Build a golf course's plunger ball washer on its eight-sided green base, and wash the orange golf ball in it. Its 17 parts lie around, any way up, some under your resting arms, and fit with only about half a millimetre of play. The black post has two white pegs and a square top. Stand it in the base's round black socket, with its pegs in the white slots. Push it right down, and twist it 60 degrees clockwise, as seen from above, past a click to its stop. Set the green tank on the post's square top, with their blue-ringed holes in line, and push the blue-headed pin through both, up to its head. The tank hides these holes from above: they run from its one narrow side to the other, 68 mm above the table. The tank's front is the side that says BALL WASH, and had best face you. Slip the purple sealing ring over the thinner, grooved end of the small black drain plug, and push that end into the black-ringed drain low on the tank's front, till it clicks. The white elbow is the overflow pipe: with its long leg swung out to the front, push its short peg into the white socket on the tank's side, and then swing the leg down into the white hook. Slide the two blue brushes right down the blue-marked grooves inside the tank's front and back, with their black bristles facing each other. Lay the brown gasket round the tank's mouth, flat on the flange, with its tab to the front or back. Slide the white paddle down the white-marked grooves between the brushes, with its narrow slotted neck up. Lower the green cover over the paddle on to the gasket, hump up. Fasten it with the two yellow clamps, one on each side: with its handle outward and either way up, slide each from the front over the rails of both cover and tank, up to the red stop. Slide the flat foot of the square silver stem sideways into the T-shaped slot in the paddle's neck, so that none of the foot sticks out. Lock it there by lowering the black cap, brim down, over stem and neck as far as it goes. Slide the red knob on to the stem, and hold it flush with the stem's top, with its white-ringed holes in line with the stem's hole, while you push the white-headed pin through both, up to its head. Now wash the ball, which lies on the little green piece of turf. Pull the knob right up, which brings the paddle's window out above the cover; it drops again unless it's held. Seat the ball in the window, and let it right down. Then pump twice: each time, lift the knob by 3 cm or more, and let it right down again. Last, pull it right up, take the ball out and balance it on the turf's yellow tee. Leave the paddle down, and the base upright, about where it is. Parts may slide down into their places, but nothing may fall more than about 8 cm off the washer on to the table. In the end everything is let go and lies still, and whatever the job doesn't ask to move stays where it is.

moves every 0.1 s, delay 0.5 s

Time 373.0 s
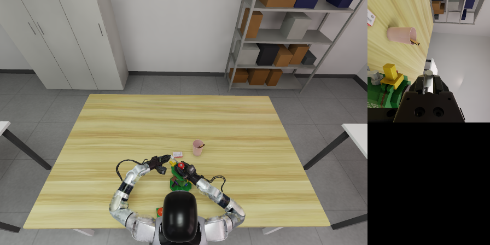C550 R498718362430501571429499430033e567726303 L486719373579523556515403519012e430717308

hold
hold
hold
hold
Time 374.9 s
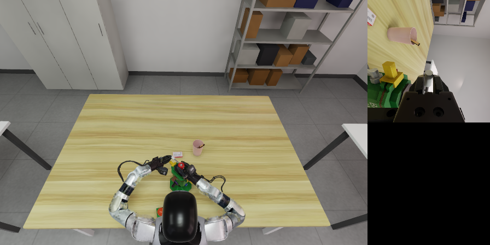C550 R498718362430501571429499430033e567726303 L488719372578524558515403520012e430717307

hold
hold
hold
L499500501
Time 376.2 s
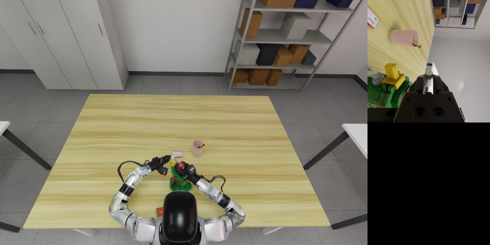C550 R498718362429501571429499429033e567726303 L487719373577525559516403520012e430717307

hold
hold
hold
hold
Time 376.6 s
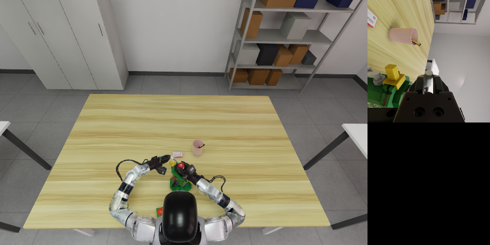C550 R498718362429501571429499429033e567726303 L486719373579524556516403519012e430717308

hold
L501499498
L502498496501500501490
L502498496
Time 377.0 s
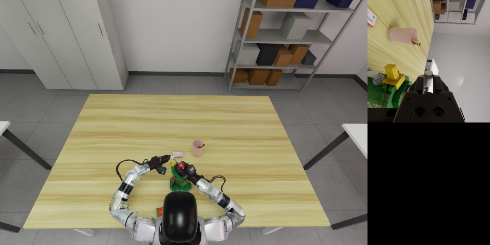C550 R498718362429501571429499429033e567726303 L486719373579524556516403519012e430717307

L501499498
L501500499
L501500498
L501501497
L502500496
L503500496
L504500495
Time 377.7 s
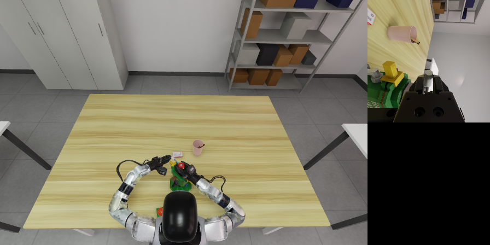C550 R498718362429501571429499429033e567726303 L487719372579524556516403519012e430717307

L507500494
L509500492
L509500492501503501490
L510500491501504501490
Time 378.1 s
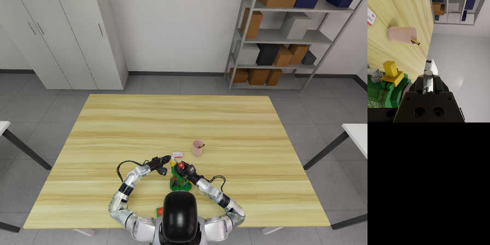C550 R498718362430501571429499430033e567726303 L487719372578524557515403519012e430717307

L500500500500500500490
hold
hold
hold
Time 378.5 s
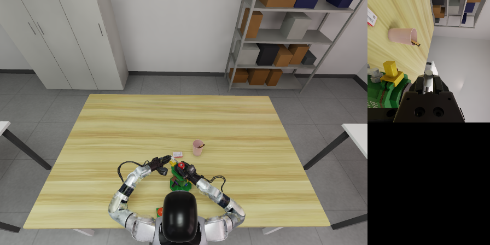C550 R499718362430501571429499430033e567726303 L487719372577524559515403520012e429717306

hold
L499500501
L497500503
L497500503
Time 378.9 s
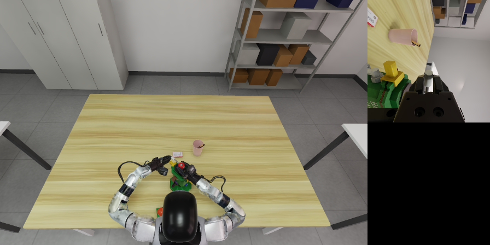C550 R499718362430501571429499430033e567726303 L487719372576525560516403520012e429717306

L497499504501502500490
L498498505501504500490
L499498504501504500490
L500500502
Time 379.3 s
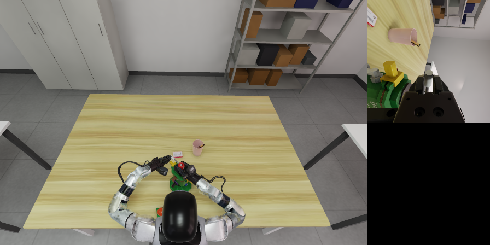C550 R498718362430501571429499430033e567726303 L487719372577524559515403520012e430717306

hold
hold
hold
hold
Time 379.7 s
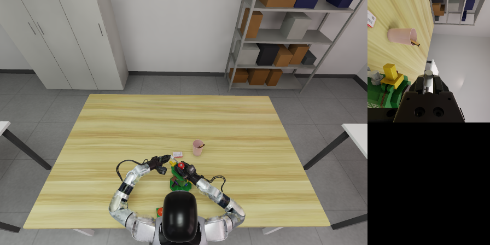C550 R498718362430501571429499430033e567726303 L486718373579524557516403518012e430717307

hold
hold
hold
hold
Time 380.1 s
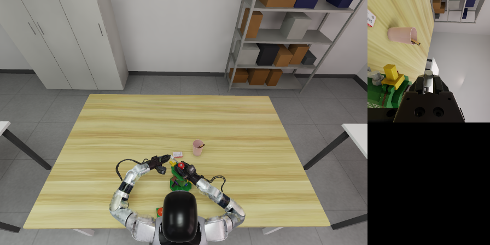C550 R498718362430501571429499430033e567726303 L486719373580524556516403518012e430716308

hold
L502500499
L504501498
L504500497
L503501498
L501502498
L501503498
L502503497
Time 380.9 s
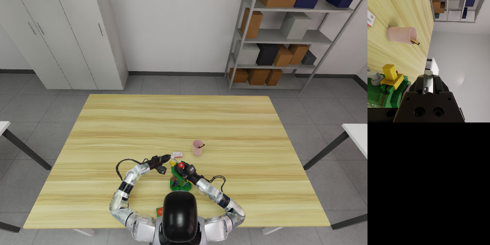C550 R498718362430501571429499430033e567726303 L487718373580524555516403518012e430716308

L502503496
L503503496
L504503495
L504502493
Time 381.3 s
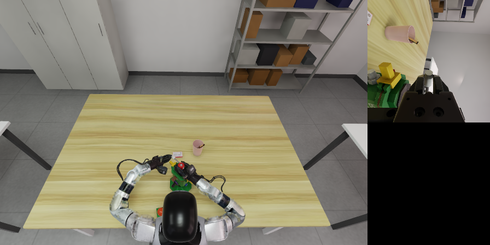C550 R498718362430501571429499430033e567726303 L488718373580523556516403518012e431716308

L506503491
L505502492
L506502491
L506502490
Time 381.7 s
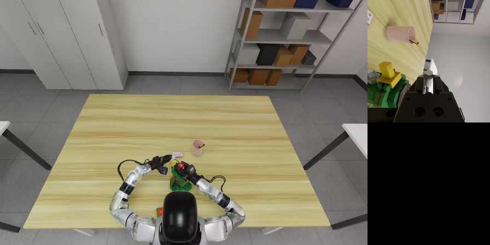C550 R498718362429501571429499429033e567726303 L488718373579523557515403519012e430717308

L506502491
L508502489501503502490
L500500500500500500490
hold
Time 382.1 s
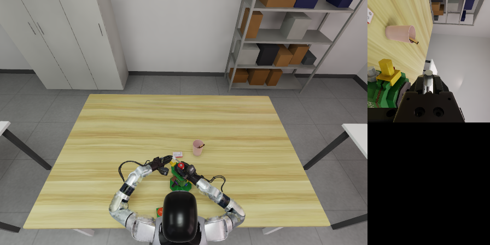C550 R498718362429501571429499429033e567726303 L489718372578523558515403519012e430717307

hold
hold
hold
L499500501
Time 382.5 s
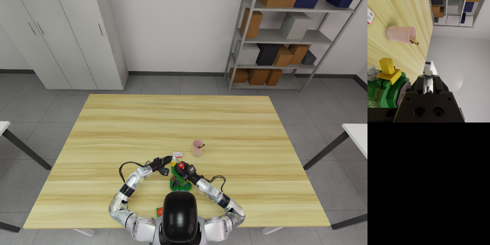C550 R498718362429501571429499429033e567726303 L489718371577523559514403519012e430718306

L497500503
L497500503
L495501504
L494501504501501501490
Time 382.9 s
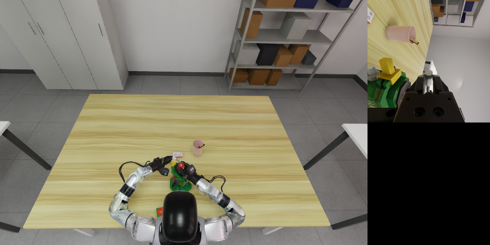C550 R498718362430501571429499430033e567726303 L489718371578523559514403519012e430718307

L493500505501502502490
L493500505501502502490
L495502503
L497503501
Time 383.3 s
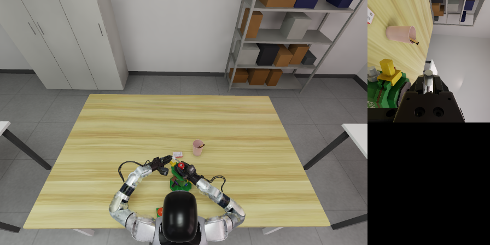C550 R498718362429501571429499429033e567726303 L489718372578523558515403519012e430717307

L498502501
L498501501
L498501501
L498501501
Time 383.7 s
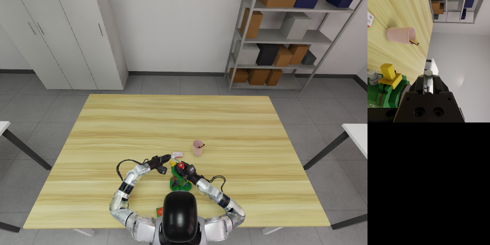C550 R498718362429501571429499429033e567726303 L487718373579524556516403518012e430717308

hold
hold
hold
hold
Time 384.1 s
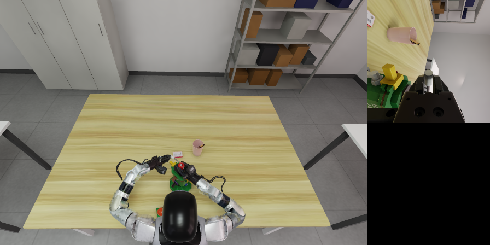C550 R498718362429501571429499429033e567726303 L487718373579524556517403518012e430716308

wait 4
L500500500499504499490
L500501499499508499490
L501501498498511498490
L502503497497512498490
L503503496497508498490
L504503495498504499490
L504502495
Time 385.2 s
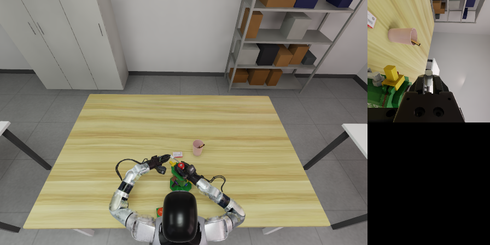C550 R498718362429501571429499429033e567726303 L486719374580524555517403518012e431716309

L503501497
L502501497
L503501497
L504500496
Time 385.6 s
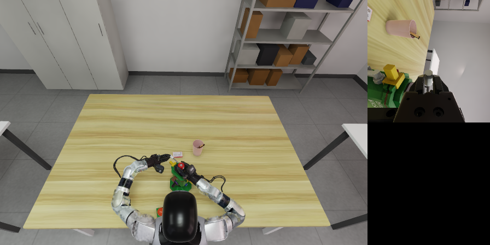C550 R498718362429501571429499429033e567726303 L486719373586524546517403518012e432715312

L504500496
L504500496
L504500495
L506499493
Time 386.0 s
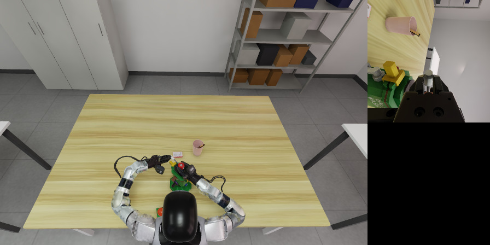C550 R498718362429501571429499429033e567726303 L487719372586524545518403518012e432715311

L508498491
L508498491500503499490
L510498490500504499490
L513498488500505499490
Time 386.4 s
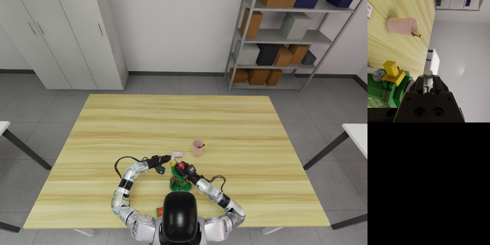C550 R498718362430501571429499430033e567726303 L487719372585524546517403519012e432715311

L500500500500500500490
hold
hold
L502500499
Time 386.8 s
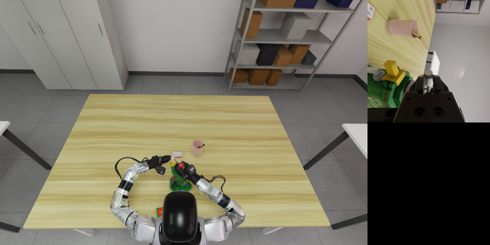C550 R499718362430501571429499430033e567726303 L487719372584525548517403519012e431715310

L502499499
L500499501
L498499503
L497499503
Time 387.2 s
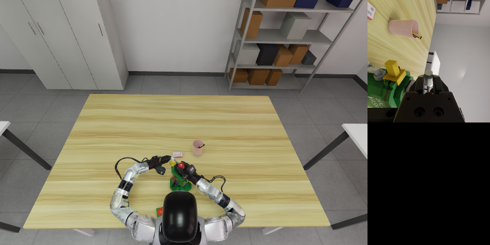C550 R498718362430501571429499430033e567726303 L487720372584525548518404520012e431715310

L498499503500502499490
L500497503500504499490
L500498502500504499490
hold
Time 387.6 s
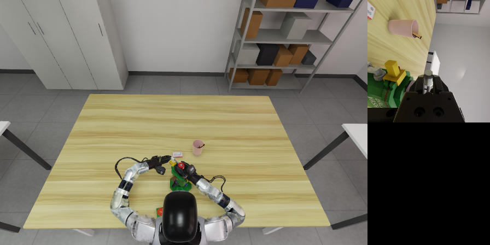C550 R498718362430501571429499430033e567726303 L487719372584525548517403520012e431715310

L499502499
hold
hold
hold
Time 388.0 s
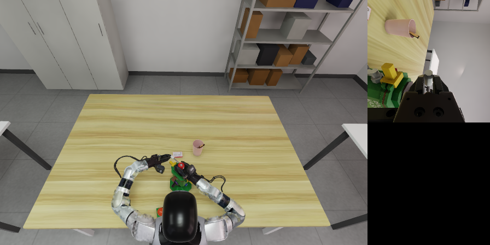C550 R498718362430501571429499430033e567726303 L487718373586523546517403518012e432715311

hold
hold
hold
hold
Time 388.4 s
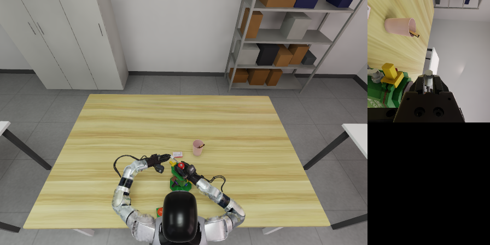C550 R498718362430501571429499430033e567726303 L487718373586523545517403518012e433715312

hold
L502500498
L504499496500501500490
L504499496
L501500498
L501501498
L502501497
L503501496
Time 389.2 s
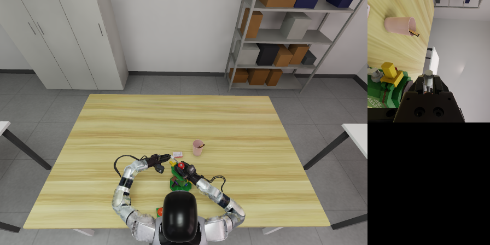C550 R498718362430501571429499430033e567726303 L487718373587523544517403518012e433715312

L503501495
L504500494
L505500493
L507501491
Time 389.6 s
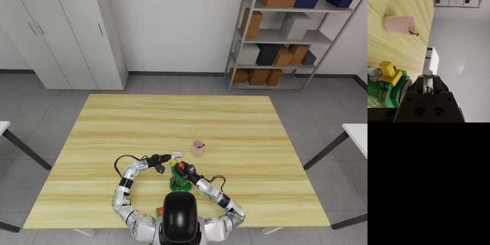C550 R498718362430501571429499430033e567726303 L488718373587523544517403518012e433715312

L509501490501503499490
L509501490501504499490
L500500500500500500490
hold
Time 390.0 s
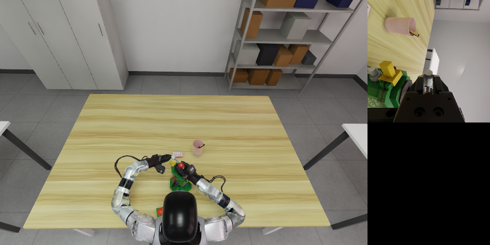C550 R498718362430501571429499430033e567726303 L488718372586524546517403519012e432715311

hold
hold
hold
L500500500
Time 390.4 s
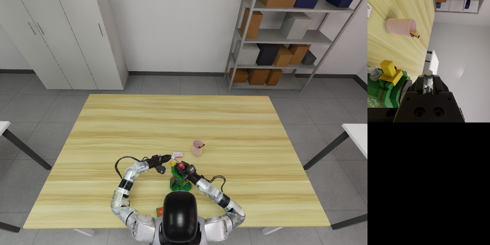C550 R499718362430501571429499430033e567726303 L488718372585524548516403520012e432715310

L499500501
L499501501500503500490
L499502501500505500490
L499503501500504500490
L498503500
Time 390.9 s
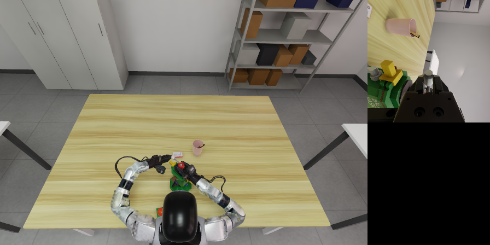C550 R498718362430501571429499430033e567726303 L488718372585524547517403520012e432715311

L499502500
hold
hold
hold
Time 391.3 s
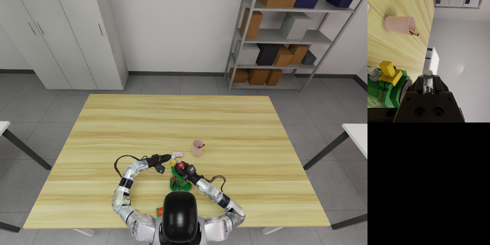C550 R498718362430501571429499430033e567726303 L488718373587524544517403518012e433715312

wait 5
L498501501
L498502502
L498502502
hold
L502500499
L503500498
L504500497
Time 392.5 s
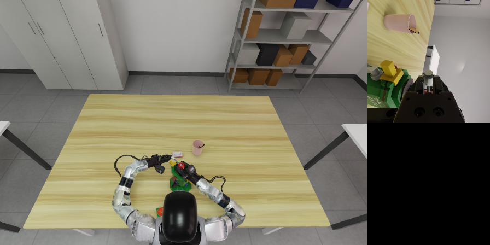C550 R498718362430501571429499430033e567726303 L487719372587524543517403518012e433715312

L503500497
L502500497
L503500497
L503500497
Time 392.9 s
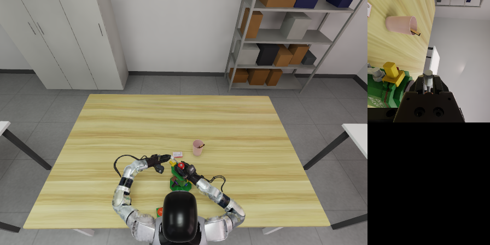C550 R498718362430501571429499430033e567726303 L487719373587524543517403518012e433715312

L504500497
L504499496
L500500500
L500500500
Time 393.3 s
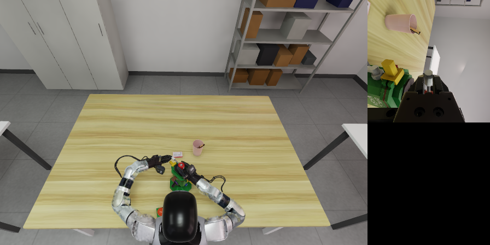C550 R499718362430501571429499430033e567726303 L488719372587524543518403519012e433715312

hold
hold
hold
hold
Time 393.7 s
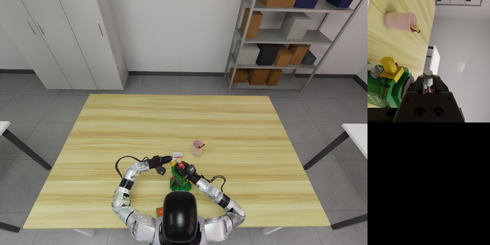C550 R499719362430501571429499430033e567726303 L489719371587524542518403518012e432715311

L499500501
L497500502
R500499500 L497499502
R500498500 L498499501
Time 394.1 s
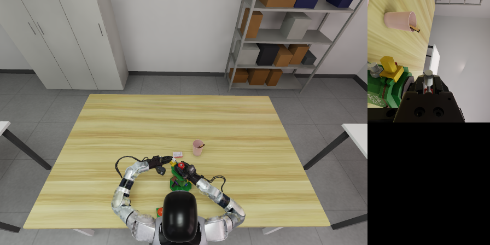C550 R498718362430501571429499430033e567726303 L489719371587524542518403518012e432715311

R500498500
hold
hold
hold
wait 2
